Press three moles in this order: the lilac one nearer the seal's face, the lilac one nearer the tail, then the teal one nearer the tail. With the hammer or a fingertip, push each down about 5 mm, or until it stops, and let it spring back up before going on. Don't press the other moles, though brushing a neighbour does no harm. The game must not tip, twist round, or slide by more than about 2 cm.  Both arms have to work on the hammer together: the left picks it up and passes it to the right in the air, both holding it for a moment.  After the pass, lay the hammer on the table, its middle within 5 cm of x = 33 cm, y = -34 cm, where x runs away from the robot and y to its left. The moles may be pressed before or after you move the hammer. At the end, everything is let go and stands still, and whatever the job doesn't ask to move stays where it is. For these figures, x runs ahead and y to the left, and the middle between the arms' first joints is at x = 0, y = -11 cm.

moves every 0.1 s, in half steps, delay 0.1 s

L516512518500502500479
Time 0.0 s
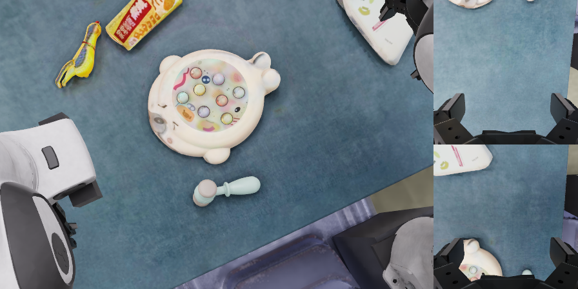C579 R564665318500600497541497409085e613579212 L449662267499600503542503409085e500579158

L535524535500504500479
L553538554498506499461
L566552564498506499471
L569560567496506498480
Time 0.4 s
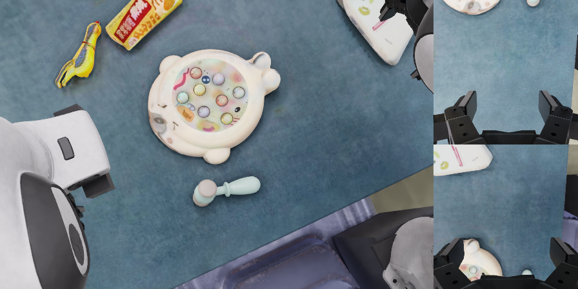C579 R564665318500600497541497409085e613579212 L453663271499600504539504408058e499578159

L549550548496504498490
L547550547496504498478
L549550552497502497479
L559552560497504497479
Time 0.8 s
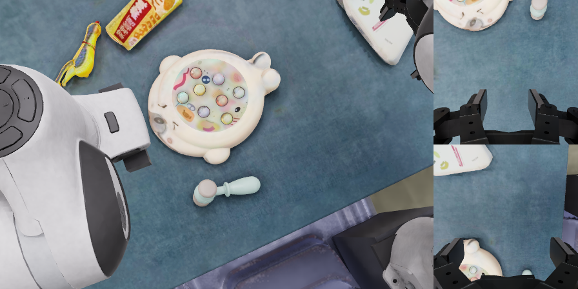C579 R564665318500600497541497409085e613579212 L460669277498600503535503407043e497576165

L548544549497502497487
L550546555497502497475
L551548559497502497479
L559554565497504497482
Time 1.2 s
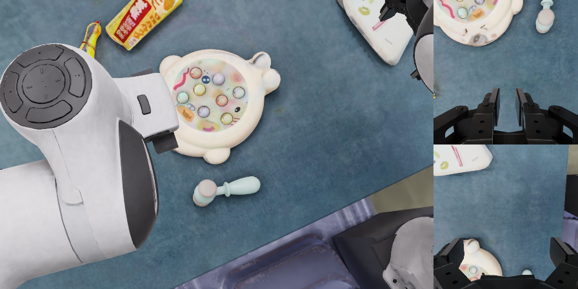C579 R564665318500600497541497409085e613579212 L467675285499600503532503405013e494573173

L549546554496502498492
L550552555494504498500
L551556557495504496500
L555562563497504497500
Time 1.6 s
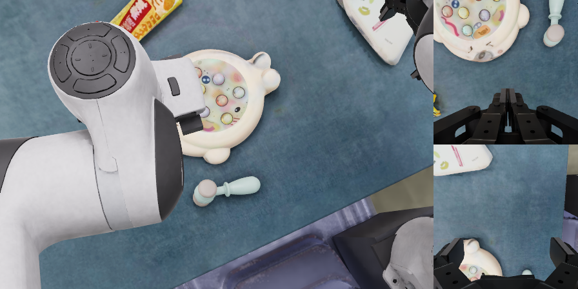C579 R564665318500600497541497409085e613579212 L474681292499600503529503404002e492572181

L546552550
L547556551496502498499
L549562554496504498499
L552568560496504498499
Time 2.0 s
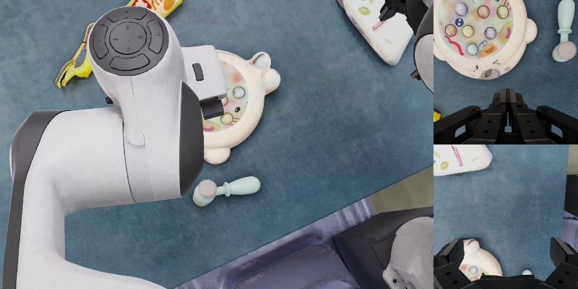C579 R564665318500600497541497409085e613579212 L480687297499600502526502404002e490571190

L540558548
L538566547496504500499
L535572546496506500499
L536576546497506501499
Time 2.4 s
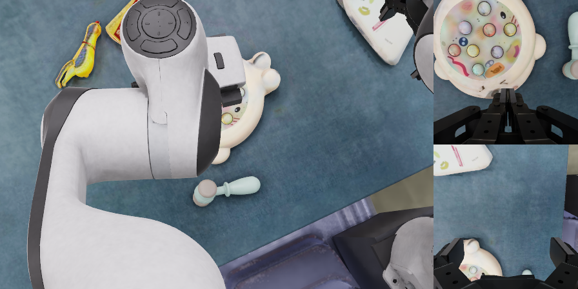C579 R564665318500600497541497409085e613579212 L487696304500600502523502403002e488572202

L533570540
L527566534496502500499
L519560526496502500499
L515552522
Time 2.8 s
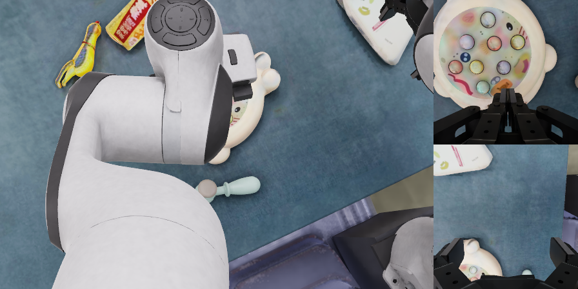C579 R564665318500600497541497409085e613579212 L491704308500600501520501402002e486574211

L512546518498502499499
L511540516
L509536515
L510534513
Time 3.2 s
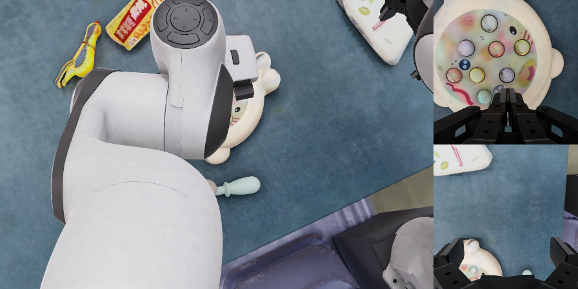C579 R564665318500600497541497409085e613579212 L492709310501600500519500402002e485575217

L510532513499502502499
L510532511
L509528510
L507522509
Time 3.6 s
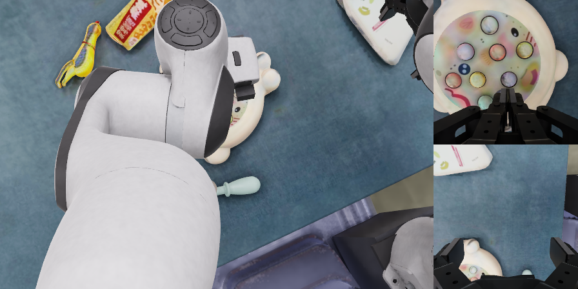C579 R564665318500600497541497409085e613579212 L493712311500600500518500402002e484576220

L505518509
L503514508
L503512508
L504512506
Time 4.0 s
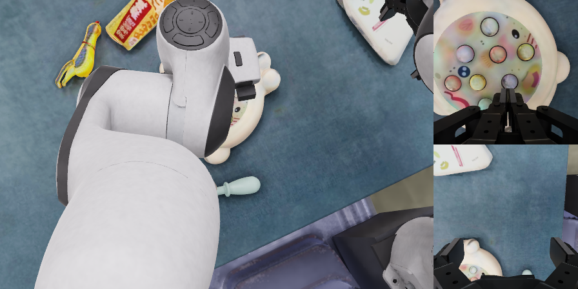C579 R564665318500600497541497409085e613579212 L493713311501600500517500402002e484577221

L504512506
L504514506
L504514506
L504514506
L504514506
L504512506
L504512506
L503508503
L501506503
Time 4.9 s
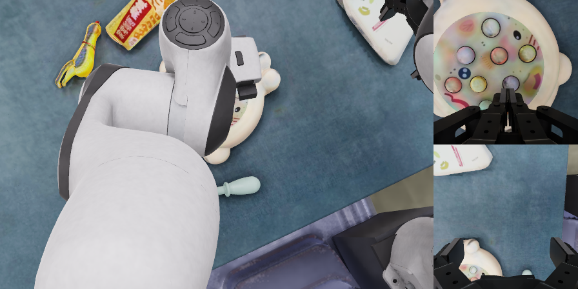C579 R564665318500600497541497409085e613579212 L494714311500600500518500402002e484577222

hold
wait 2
L502508496
L506516492
L507526490
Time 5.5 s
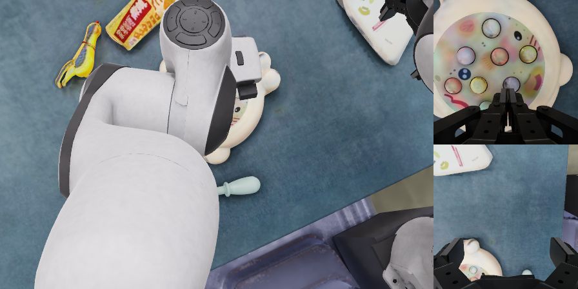C579 R564665318500600497541497409085e613579212 L494715312500600500518500402002e483577223

L505532489
L503534488
L498526488
L498522490
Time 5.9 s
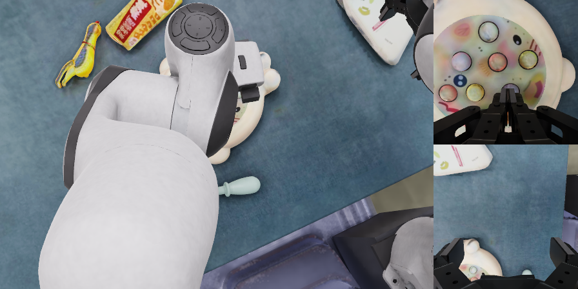C579 R564665318500600497541497409085e613579212 L495719311500600500518500402002e483579225

L495520491
L495520491
L497522492
L497518492
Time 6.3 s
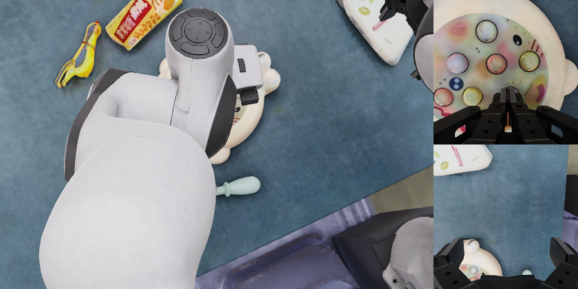C579 R564665318500600497541497409085e613579212 L495722311500600500518500402002e482580227

L497514492
L497508492
L497506492
L497506492
L497506492
L497506492
L497506492
L497506492
L497506492
L497506492
L497506492
L497506492
L497506492
L499486493
L498464495
L511454520
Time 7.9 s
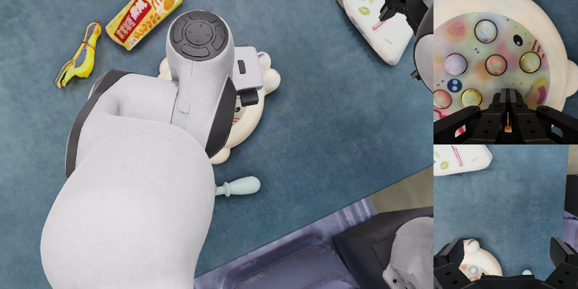C579 R564665318500600497541497409085e613579212 L495723311500600500518500402002e482580228

L521444546
L525448548
L531466555
L531484553
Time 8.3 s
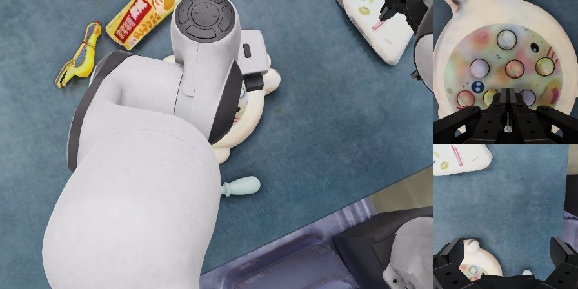C579 R564665318500600497541497409085e613579212 L497717318499600502518502402002e483580228

L530500550494498498499
L524508541494500498499
L515520526494500499499
L507526514494500499499
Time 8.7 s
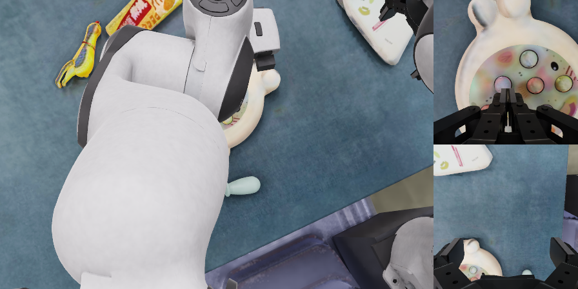C579 R564665318500600497541497409085e613579212 L501716325501600503518503402002e483582232

L501524507493500501499
L498522504
L498518504
L498510504
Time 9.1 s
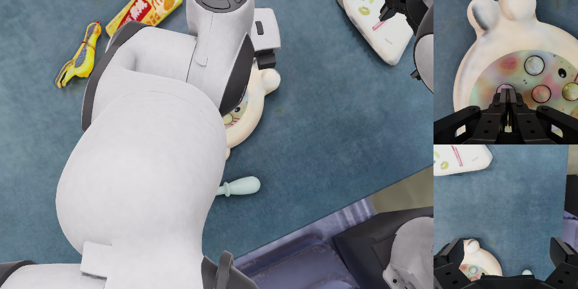C579 R564665318500600497541497409085e613579212 L502720325501600501518500402002e483584236

L498508504
L498510504
L498512504
L498514504
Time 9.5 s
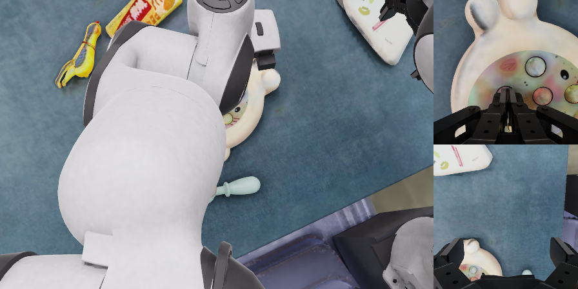C579 R564665318500600497541497409085e613579212 L502722325500600500518500402002e483585237

L498512504
L498508504
L498508504
L498508504
L498508504
L498508504
L498508504
L498508504
L498508504
L498508504
L498508504
L498508504
L498508504
L499486502
L501466503
L518452488
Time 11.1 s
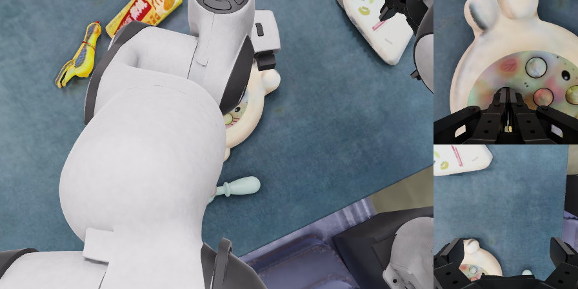C579 R564665318500600497541497409085e613579212 L502723326500600500518500402002e483585237

L536440472
L550452454
L555466443
L543480442
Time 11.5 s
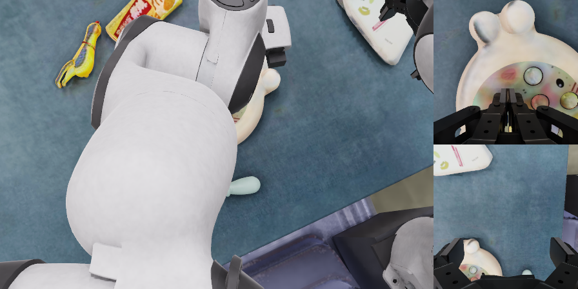C579 R564665318500600497541497409085e613579212 L506718325500600501517501401002e484584235

L523498451
L508508466
L500510476
L498510484
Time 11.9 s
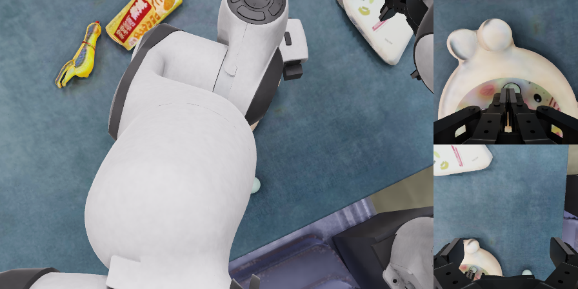C579 R564665318500600497541497409085e613579212 L511719321499600500517500401002e486583233

L498512488
L499510493
L499512493
L498512495
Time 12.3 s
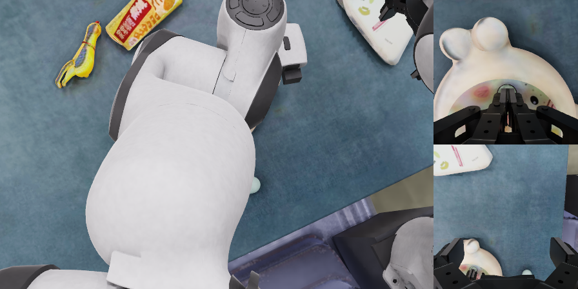C579 R564665318500600497541497409085e613579212 L511721319500600499517499402002e486583234

L498514495
L498516495
L498512495
L498508495
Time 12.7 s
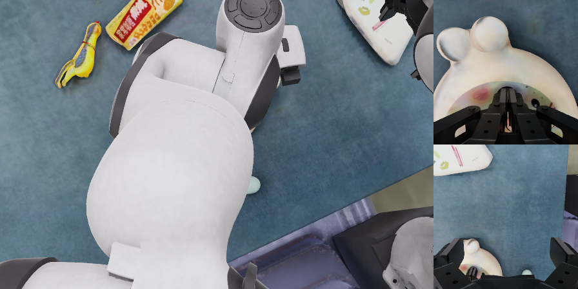C579 R564665318500600497541497409085e613579212 L511723319500600499518499402002e486584235

L498508495
L498508495
L498508495
L498508495
L498508495
L498508495
L498508495
L498508495
L498508495
L498508495
L498508495
L498482490500500500514
L495458487500500500505
L487426459498500504540
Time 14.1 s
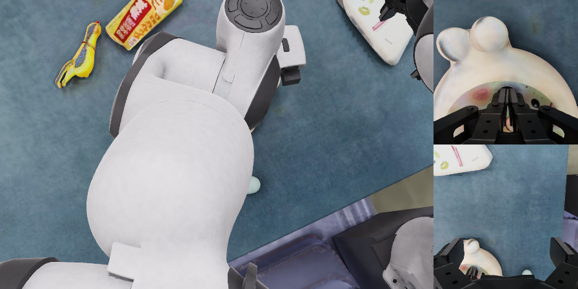C579 R564665318500600497541497409085e613579212 L511722319500600500518500402008e486583234

L480398430494498508540
L473400401491500511540
L470412384490500513540
L468432379490500513540
